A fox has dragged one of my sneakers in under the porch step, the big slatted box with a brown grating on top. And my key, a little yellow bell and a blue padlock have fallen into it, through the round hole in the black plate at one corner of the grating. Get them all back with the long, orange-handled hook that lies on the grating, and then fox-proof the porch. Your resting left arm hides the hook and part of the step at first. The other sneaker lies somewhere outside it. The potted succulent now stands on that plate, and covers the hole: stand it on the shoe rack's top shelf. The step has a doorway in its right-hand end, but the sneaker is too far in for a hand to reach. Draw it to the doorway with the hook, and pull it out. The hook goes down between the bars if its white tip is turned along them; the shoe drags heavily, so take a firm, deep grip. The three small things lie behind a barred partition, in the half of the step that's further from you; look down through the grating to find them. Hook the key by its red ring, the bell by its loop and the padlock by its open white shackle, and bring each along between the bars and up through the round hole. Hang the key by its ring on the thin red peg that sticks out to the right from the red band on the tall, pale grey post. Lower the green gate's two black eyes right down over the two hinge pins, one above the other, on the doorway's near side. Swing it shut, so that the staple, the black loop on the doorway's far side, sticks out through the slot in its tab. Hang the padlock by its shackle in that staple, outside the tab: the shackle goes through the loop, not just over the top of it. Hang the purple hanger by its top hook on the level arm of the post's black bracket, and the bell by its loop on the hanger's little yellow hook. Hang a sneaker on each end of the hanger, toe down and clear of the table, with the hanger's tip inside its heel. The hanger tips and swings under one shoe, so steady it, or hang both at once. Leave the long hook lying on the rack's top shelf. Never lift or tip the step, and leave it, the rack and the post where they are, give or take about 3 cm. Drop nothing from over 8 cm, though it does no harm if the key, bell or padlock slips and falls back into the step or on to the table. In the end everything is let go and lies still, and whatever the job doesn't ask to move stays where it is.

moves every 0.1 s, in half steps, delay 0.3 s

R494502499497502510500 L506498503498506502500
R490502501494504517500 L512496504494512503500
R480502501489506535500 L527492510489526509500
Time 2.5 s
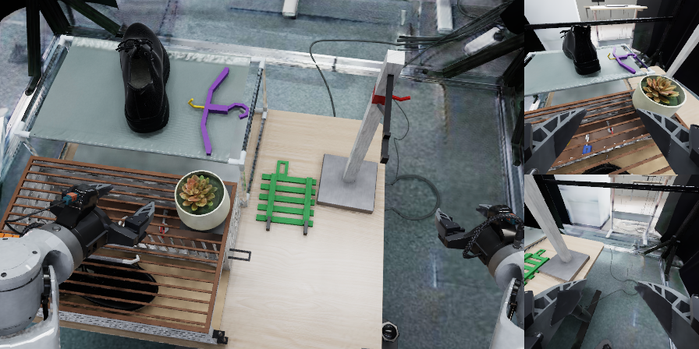C563 R601701333490557581599499513079e570666212 L446674327532560573592500460079e436658205

R469504502487508551500 L537488513484538512500
R467504504484512560500 L542486518482546514500
R463506505481512566500 L544486518480550515500
R459504507481512568500 L544486516480550517491
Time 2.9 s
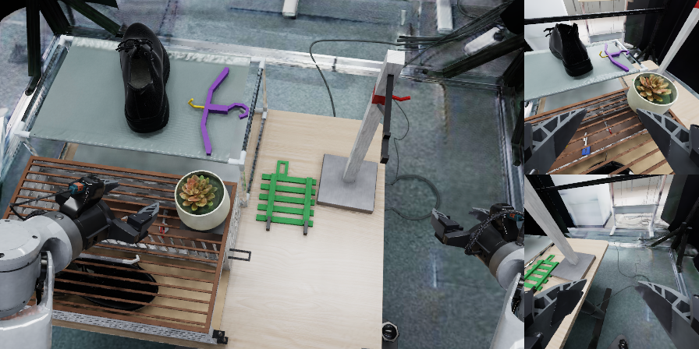C563 R597702332482560578598518509079e569667215 L450674328539566565586500448079e426656212

R457510506487512567500 L543486514480550517491
R475504507489508539500 L523492509488530511495
R449516505478508529487e614472447 L522494505490530513490
R409530500465506536487e605472456 L535496495484542516490
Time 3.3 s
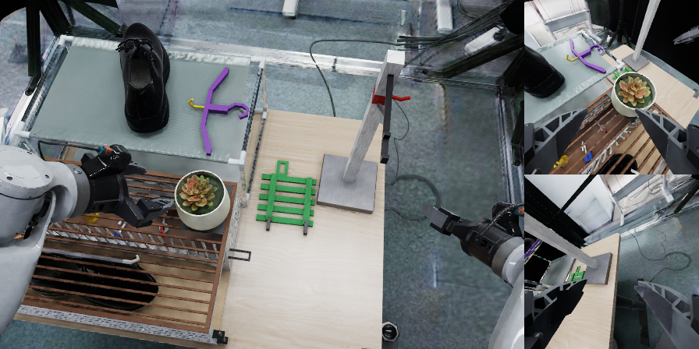C563 R588704332460556573579561497079e570667222 L459671330550578538562498422073e406645233

R359554501461502519485e542488475 L535492493485550522485
R330568503460500499492e488504496 L534494486487550522490e491420598
R315564508468492467489 L532498474489550523479e503434585
R324546517481488445492 L525502465491550525484
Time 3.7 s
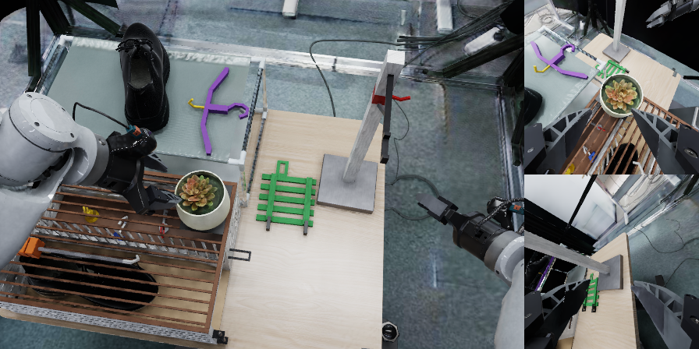C563 R582703337455551573566574489066e576665220 L466670330549586516539495408060e399633251

R344518532496484439485e453508536 L525502463493548523473
R374518534499484435488e471500549 L527500465493544521481
R381522526497482435485 L516500474496532518483
R386522525498484443490 L506500485498520512492
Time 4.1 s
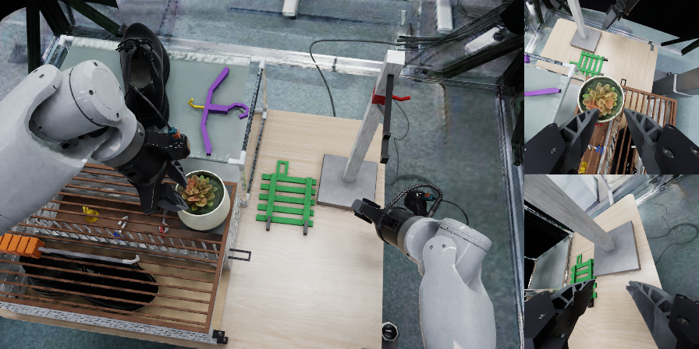C563 R553716339472575560584550477051e567667223 L472670324536593493505491401034e400621267

R413516519497488459491 L503500492497510506500
R440510512498492473500 L503500496
R475504509500498488500
R487502504e505498511 Le496486499
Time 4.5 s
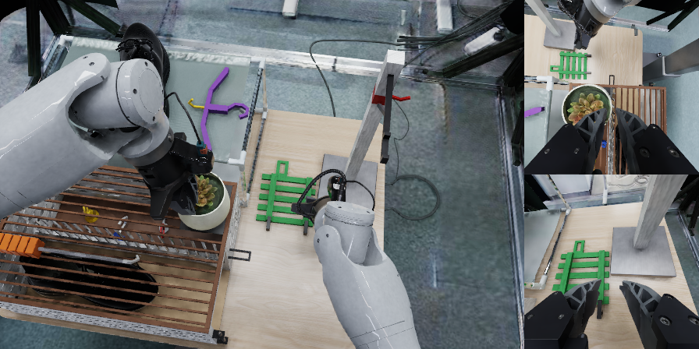C563 R533721344501582557599508486033e558667232 L475670319524596484487487402013e402612275

Re511498506 Le496486499
L496500501
hold
hold
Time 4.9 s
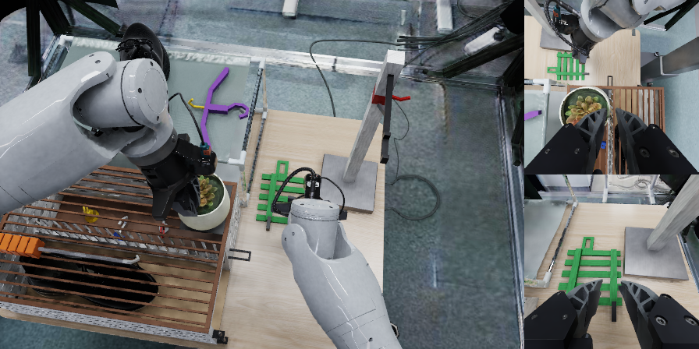C563 R527722345507582557599501487030e554666237 L476670318524596483486486402013e402610276

hold
hold
hold
hold
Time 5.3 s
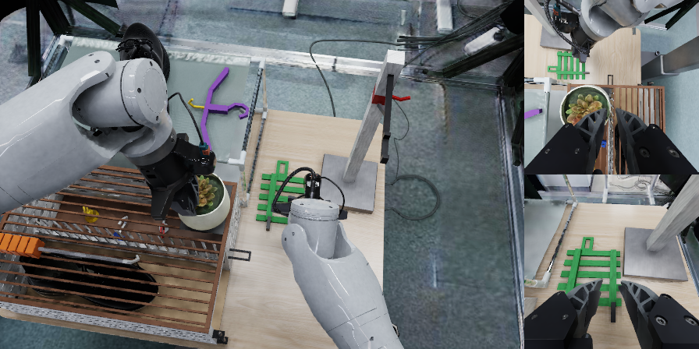C563 R527722345507582557599500487030e554665237 L475670318523596483486486402013e402610276

hold
R504508503 L500510500
R505518507 L498520498
R507532511 L497536496
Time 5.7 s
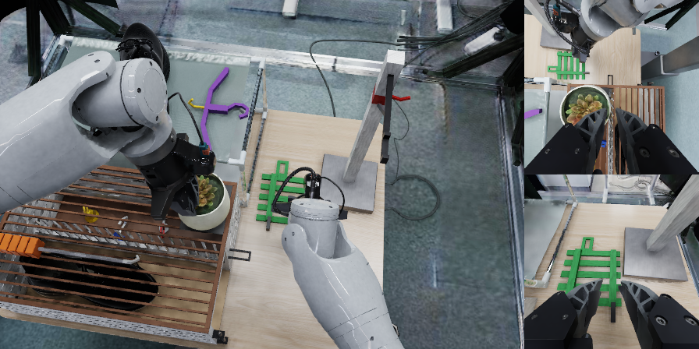C563 R528722345507582557599500487030e555665237 L475670319523596483486486402013e402610276

R506538513500498500500 L497544496e495496495
R505534511 L497540494e496490497
R503528506 L494530497
R499522506 L498516500500500500487
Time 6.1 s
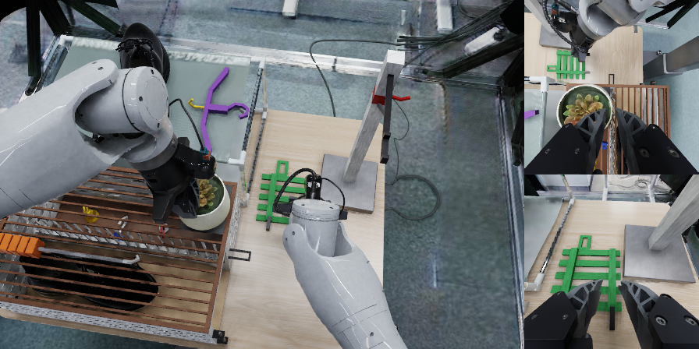C563 R528726347507582557599501487030e555665239 L475674319524596484485487402013e402610276

R499518504 L500506500500500498487
R500508502500498500470
R498502502500498500470 Le500492502
R498500502500500500483 Le500492502
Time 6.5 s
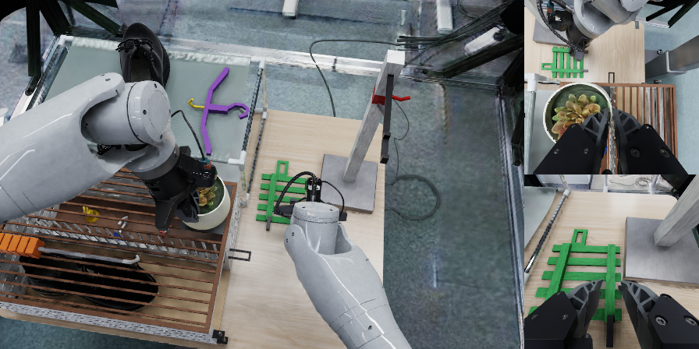C563 R529732348507582557599500488030e556664241 L475679318524596484485487402002e401610276

R498500500500500500487
R498500500500500500487
R500500500500500500487
hold
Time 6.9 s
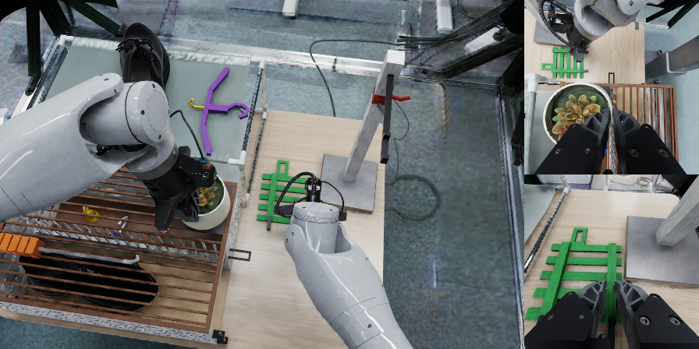C563 R529732348507582557599500488014e556664241 L475679318525596484485487402002e401609276

hold
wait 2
R497488490 L496488499
R495478479 L494474501
R502468458500484500490 L483440506502498500498
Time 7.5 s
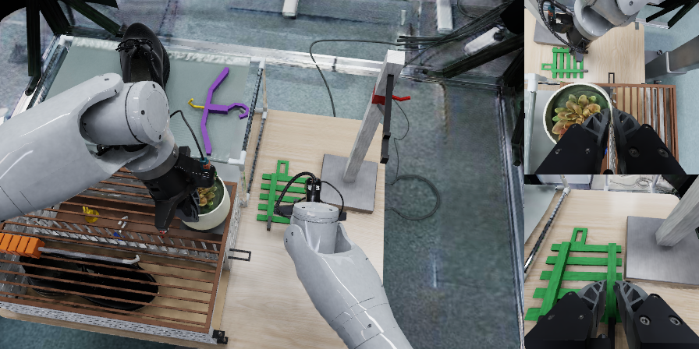C563 R529732348507582557599500488014e557664241 L475679318524596484485487402002e401608275

R514466437500468500490 L476414511
R529478433502450500490 L440430528504486501498
R533490436502438500490 L408460538504478501498e470466456
R545498452501436496490 L388482541502472500498e468472449
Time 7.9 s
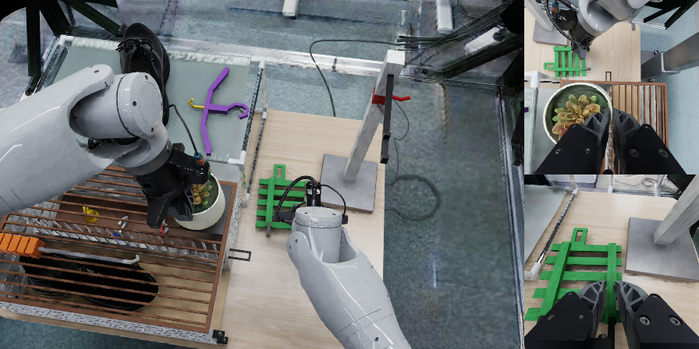C563 R529728342502582557600500496014e562665236 L472673317524596482486485402002e400606274

R543498467501436494490 L386490541502472500498
R540496487503436496490e619420548 L388492539500472498498
R539498493503436496490e594420555 L388492539500472498498
R546502500503436494490 L390492550502470500498
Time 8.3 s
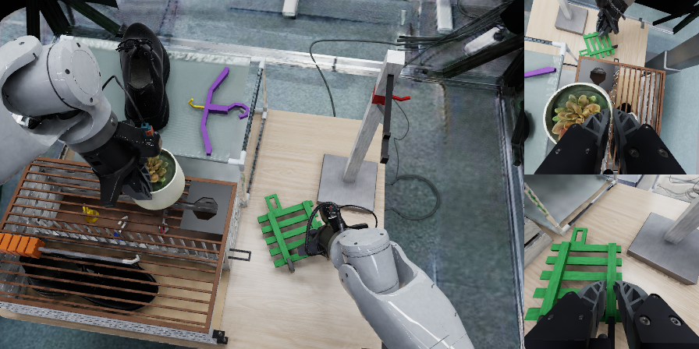C563 R533726330477582552592502538014e587659231 L454666324525596487500487401002e395601267

R544504502503436496490 L395492561502470500498
R542504504501438496490 L411492579502472498498
R542502504501438496490 L423494595502474498498
R533510506503450496490 L447494608502476498498
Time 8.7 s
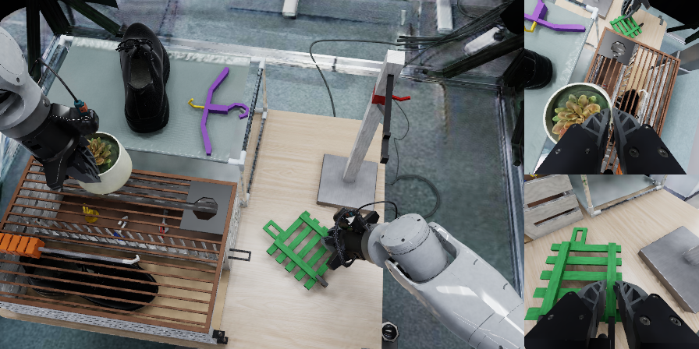C563 R538726327454581537564502577014e604646241 L431666332527596492519486403002e393600263

R529522508503462496490 L462492616502478498498
R512526502500480498490 L475496614502482498498
R508524503 L475500608502482500498
R500512500500500500514 L483512566500486500498
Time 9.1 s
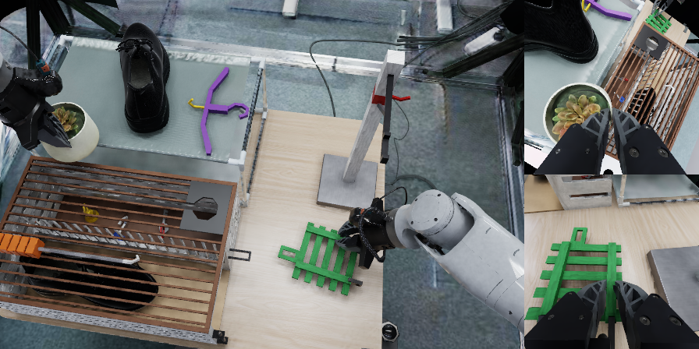C563 R545728327445582516528500596014e605639251 L417666351528596497536486408002e399601274

R500506500 L488520529500492502498
R500502500500500500513 L493524507
L501522504
L504510503502500498514
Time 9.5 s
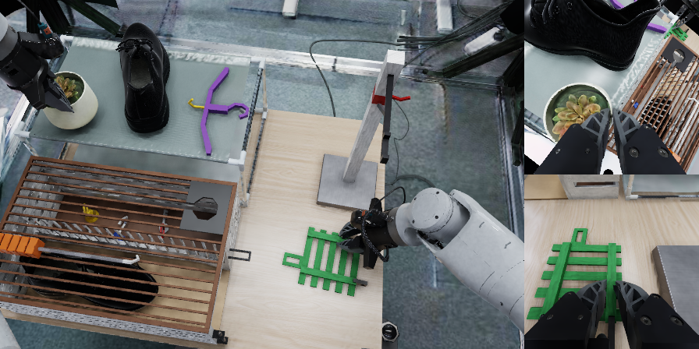C563 R546732327444582514523500597020e603639254 L414668367529596500544487411002e415600291

L504502503502500498507
L504500501
L504498501
L504498501
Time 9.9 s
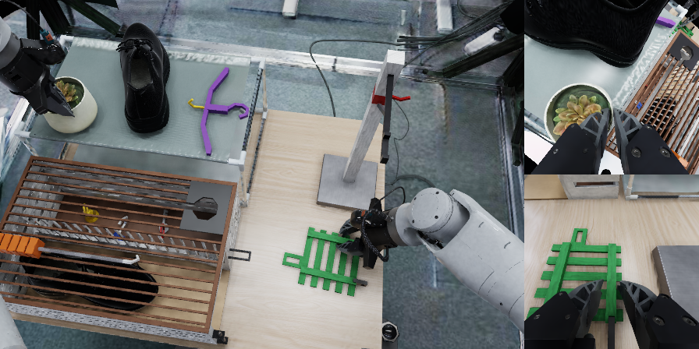C563 R546732327444582514523500597028e603639254 L413672368528596500545487411007e417601292

hold
hold
L502500502500500500506
L502500502500500500506
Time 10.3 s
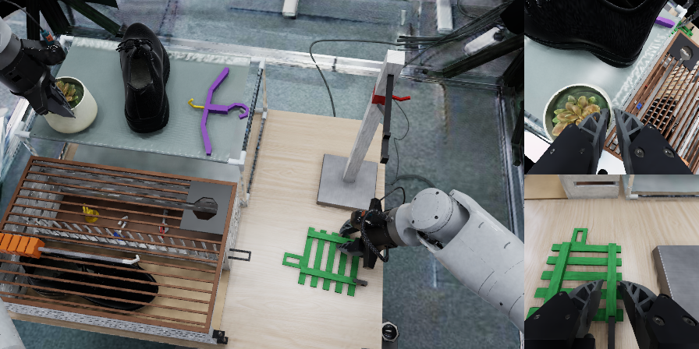C563 R546732327444582514523500597028e603640254 L413672368528596500544487411008e416601292

hold
hold
hold
hold
hold
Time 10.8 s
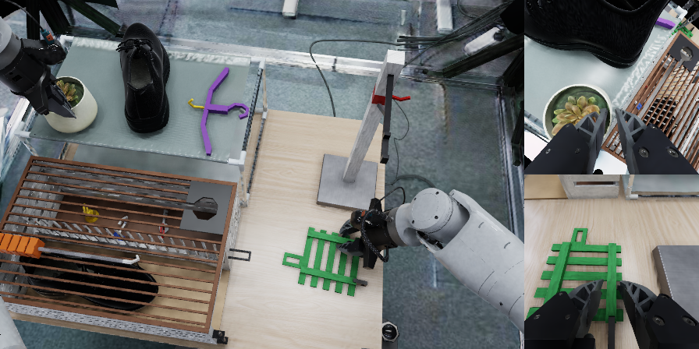C563 R546732327444582514523500597028e603639253 L413672368529596501545487411012e416601292

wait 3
R500484498 L500484500
R499470496 L498470500
R490434497500502502500 L499436494503498496500
R482406496502504502500 L500414486505498493500
R454394498508512503500 L502428452519498480500
R428398496511522506500 L510454423533498468500
R407404490511524508500 L508472392536502460506e378522312
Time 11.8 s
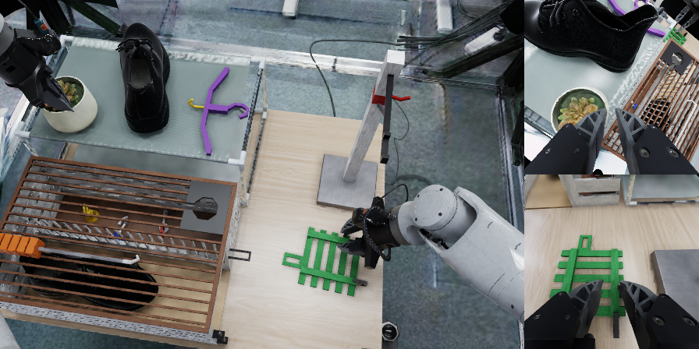C563 R545724326445582513525501597028e607637251 L415664367531595501544487411013e412598288

R405412487511526506500 L515478387536506460506
R401410487511528508500e475546474 L495508388526518473511
R397410486511526510500e458560480 L475532386516528486508
R396412494511528510500 L461554396504534499510
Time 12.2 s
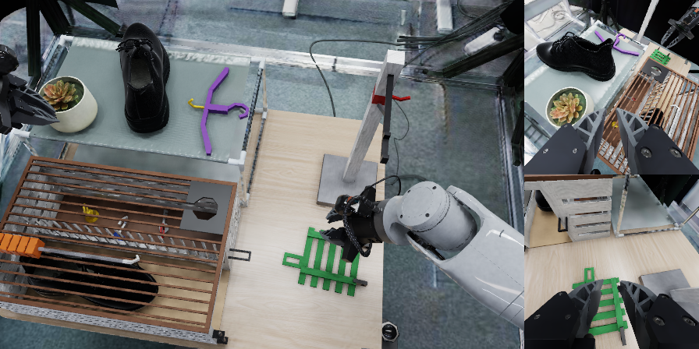C563 R533705326447580529542495591028e610636246 L416655352552583521543496410016e393596262

R395414502511532510500 L448566404499536508506
R391418518510534513500 L443572414496538512512
R393424534513536512500 L436574417494538515509
R391434560513540512500e380534565 L441570426494534515513
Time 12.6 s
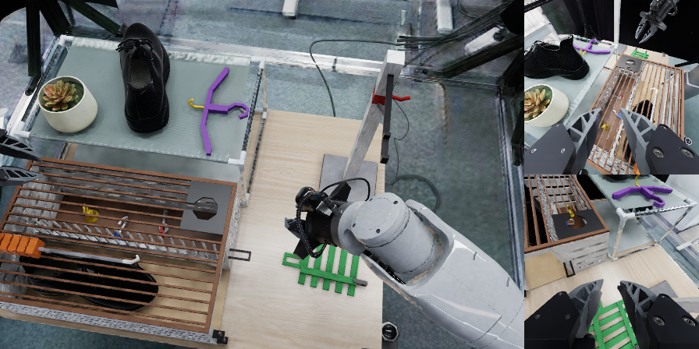C563 R515689326453575547562490578028e602646244 L411661331562576517522503402029e387598244

R389448574510542513500e355538555 L450562433496532514508
R402468586508538515500 L462546449497524510507
R415482594506536517500 L476530467497514508500
R431490594506536515500 L488514484497506504500
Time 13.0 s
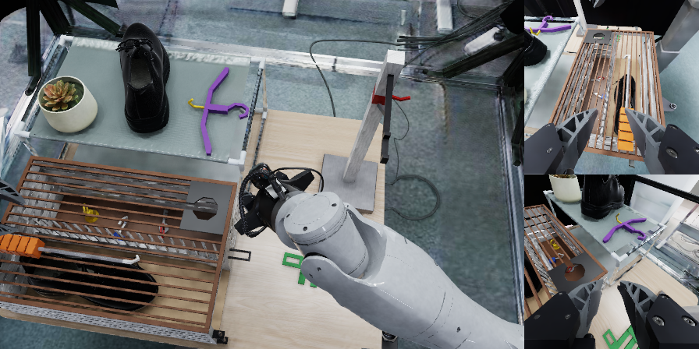C563 R496676336464567564582490557028e584652254 L399675315556583499494502400044e387598244

R438490587504532513500e403472546 L497504496
R456494561503522508500e434470538
R470492542503514504500
R485496520502506502500
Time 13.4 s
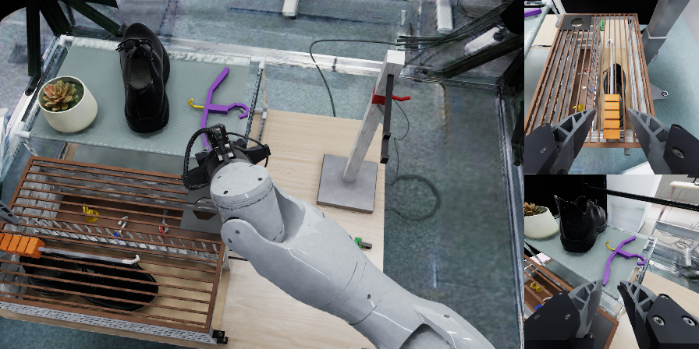C563 R481673354475561576594498533028e560654262 L395680310552585492485500401048e387598245

R493496507
R500496502
R500496502
R500496502
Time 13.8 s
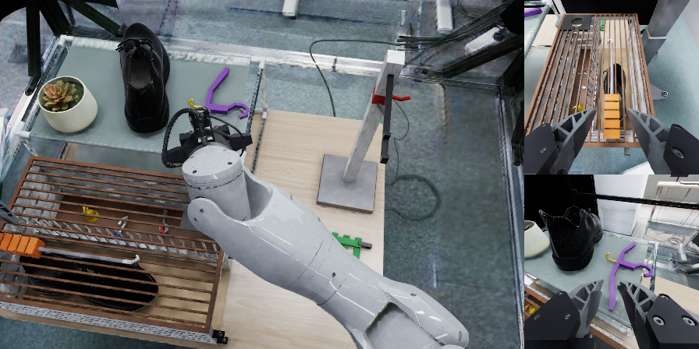C563 R475672361480559578597500524028e551650266 L395680310552585492485500401048e387598245

R500496502
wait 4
R500508502492500497500 L502512498
R499518506486502496500 L502524498
R500532512476502495500 L503542496
R500546514469502492500 L503554496500498500500
R501540520475502493500 L501550494
R499532520482502496500e485456536 L501538494
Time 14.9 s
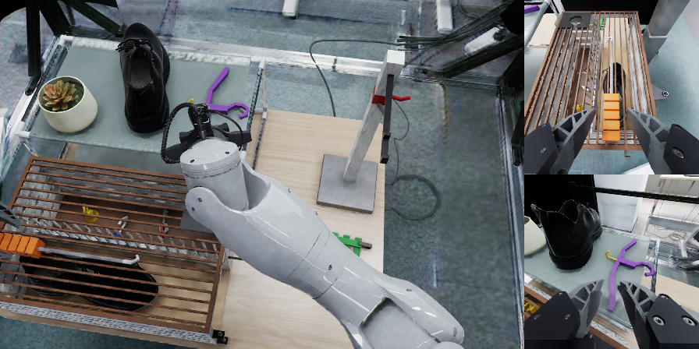C563 R475675362481565574597500525028e548648268 L395683309553585492485501401048e387599246

R500524518492502497500e500464532 L500520498498498502460
R503514521 L500508500498500502460
R501510508500500498472 L500502502500500500464
R502506502500500500472 L500500500500500500471
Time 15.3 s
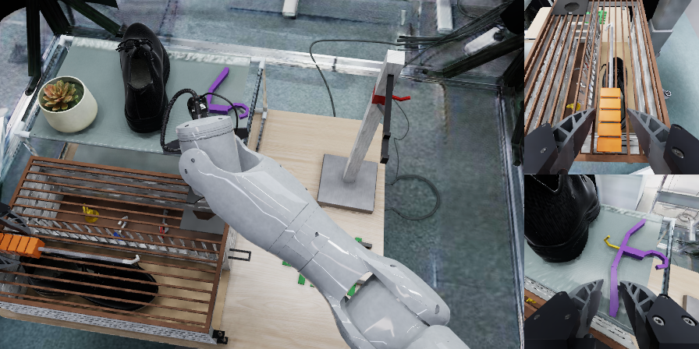C563 R474683364484576562597502524028e543642273 L396692309553585493486500401042e388600248

R500502500500500500485 L500502500500500500471
R500502500500500498490 L500502500500500500471
R500502500500500498490
R500502498500500500490
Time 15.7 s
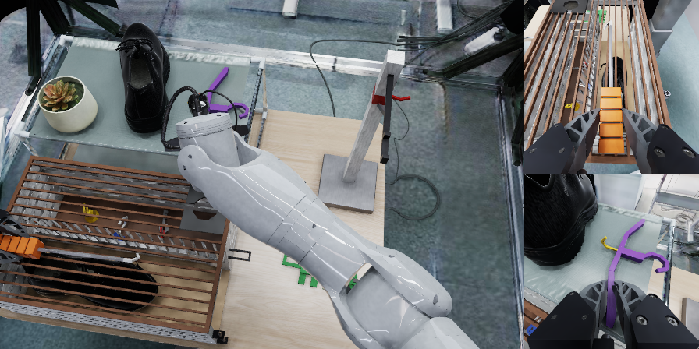C563 R475684366484576563597501523010e543639275 L396692309553585492486500401029e388600249

hold
hold
hold
hold
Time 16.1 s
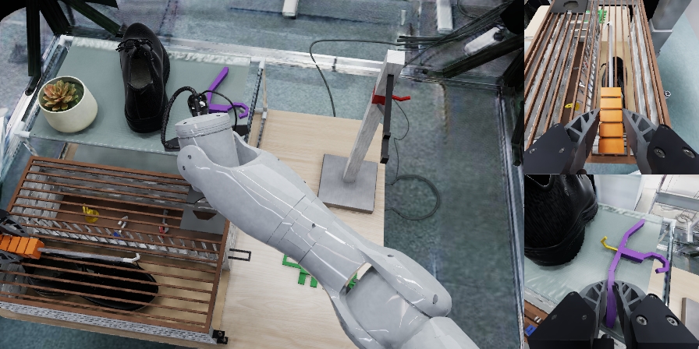C563 R474684366485576563597500524010e543639275 L396692309553585492486500401029e388600249

R503486494 L504484501
R505472491 L508468501
R519446478507498495490 L517432522512508502490
R536428469513494492490e553514497 L524408544524516503490
R554444461528488486490e592522492 L534416579542528506490
R574466463542482473490 L535436600554536507490
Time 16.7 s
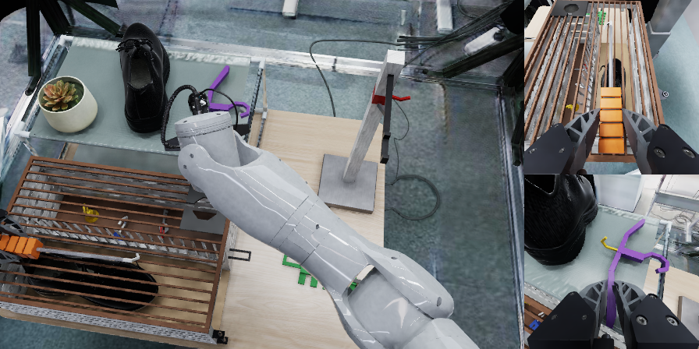C563 R476680365486576563597498523010e546640274 L396688308552585492485499401029e388599247

R579486456542480469490 L541440600556540507490
R577488456542480471490 L544438595555540509490
R577488456542480469490 L551432586556542507490
R577490456541480467490 L556430578556542507490
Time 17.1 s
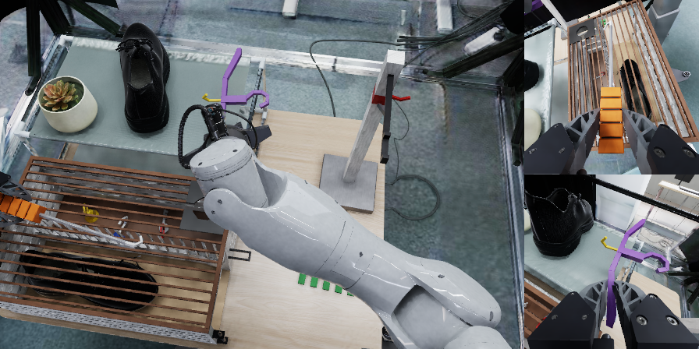C563 R488670358490562578593479529010e562644272 L402675323547588507465526410029e387598243

R577488456537478467490e612456481 L557426568555540509490
R578486458533476464490e608444480 L561424559553540509490
R578484462532476460490 L560424546553540509490
R576488462530476460490 L561426538553542509490
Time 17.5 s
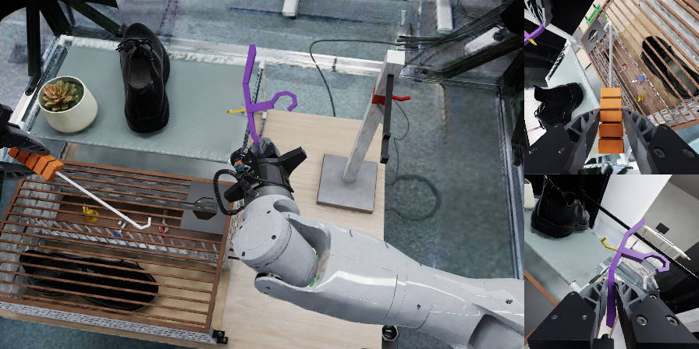C563 R504667350489538592582451530010e585642266 L411663340546585527439552440029e387598244

R574490463526474457490 L559430526553542511490
R575490464522476455490 L558434516551542511490
R573486465518476454490 L554442503549542513490e499490478
R571488467516478454490 L553446497551542513490e499486478
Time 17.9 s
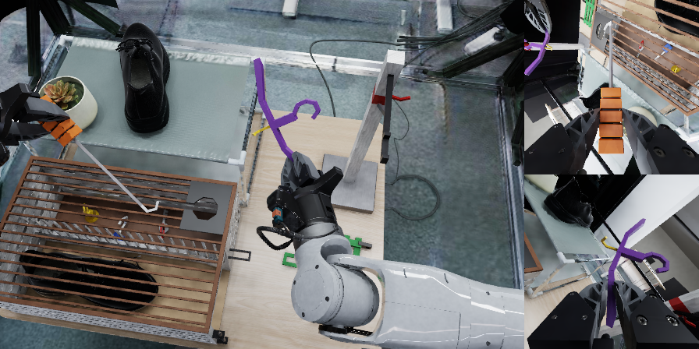C563 R518664341480521596558424529010e604631261 L423648350550574544423562484029e387598241

R573486469517478452490e556428443 L547458482548542517490
R571490469515478452490e551432434 L542468473546542520490
R572490471515480452490 L533478464545542522490
R570488471515480452490 L526488457545542524490
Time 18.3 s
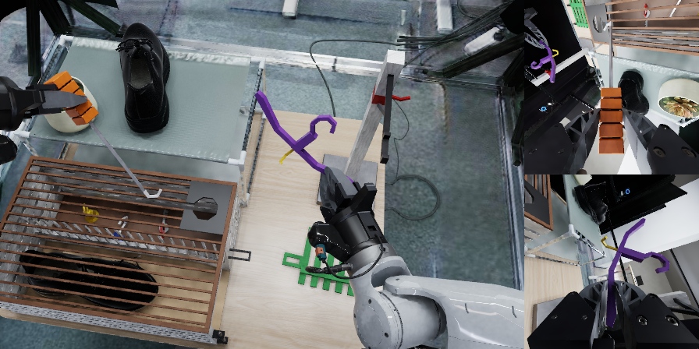C563 R532662334469516594525406525010e618615252 L434637351558562553419551530029e387597237

R570482473513480451490 L517504450539538525490
R572478475513480451490 L515510446537536523490
R557452496512488467490 L510510459526526518490
R543432512509496481490 L506510471515516512490
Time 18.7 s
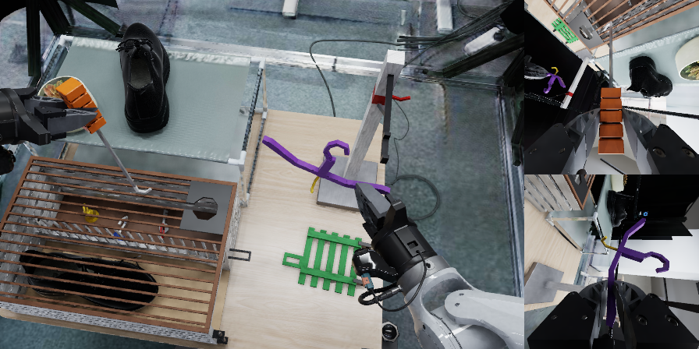C563 R544661327459520589487402516010e626603238 L440634344565555553428520566029e387596230

R518430517507498491490 L504504486507508505490e501488490
R510442519 L501502494e501488496
R500468512
R501484506 L498496502
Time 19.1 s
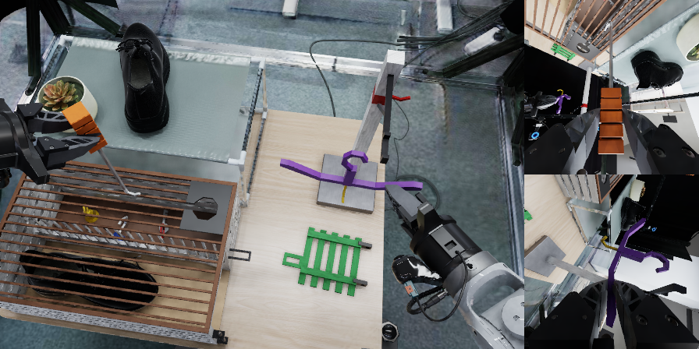C563 R554654325456525586465407509010e629598221 L442636336567554551439501579029e387595225

R500496502 L498494502
R500496502 L498494502
R500496502 L500496502
hold
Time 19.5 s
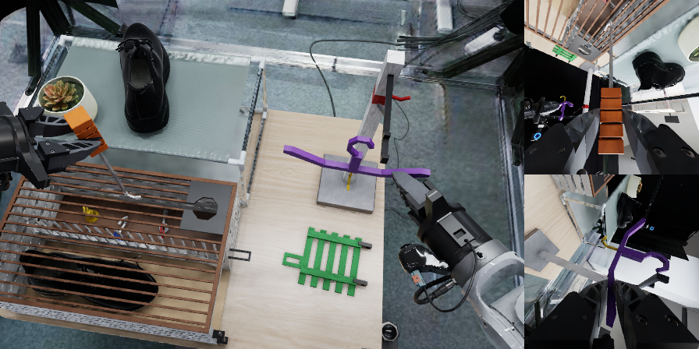C563 R554648327456524587464407507010e629598218 L442636336567554550440500580029e387594224

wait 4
R508492501498500502490 L500510500
R514484504494502501490 L502520500
R530484502 L500540498
R537490497 L501552496
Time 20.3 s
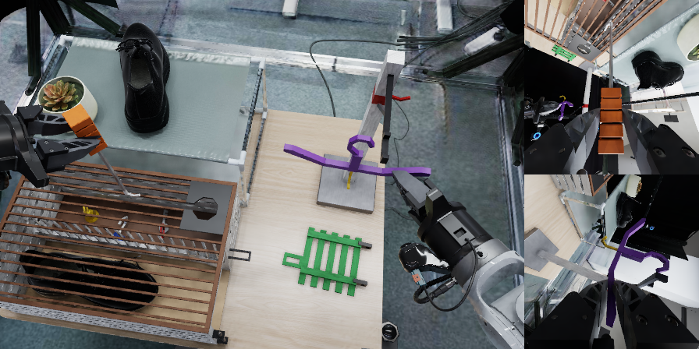C563 R554648327456524587465407508010e629598217 L442636336567553551440500580029e387594224

R539510497 L499558496
R533520498 L498558498
R519528496 L499558508494496503490
R512530498 L500558516488492502490
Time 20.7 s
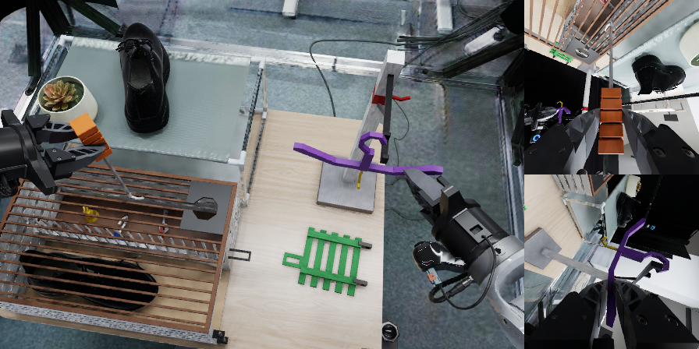C563 R559646327456525586465407510010e629599211 L442642336567553552440499580029e387594225

R506522499 L501556510488492502490
R504512499 L497558504492494501490
R504506499 L496558497494494501490
R504504499 L496558497496492501490
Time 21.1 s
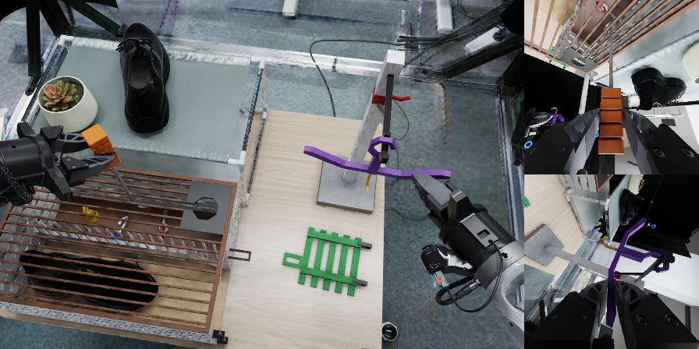C563 R562649326457525587465407509010e629599210 L442653338565556552437502578029e387594229

R504504501 L497556496496492501490
R504504501 L499556494496492499490e500494518
R502504500 L497552494496494499490e500494518
L497550492
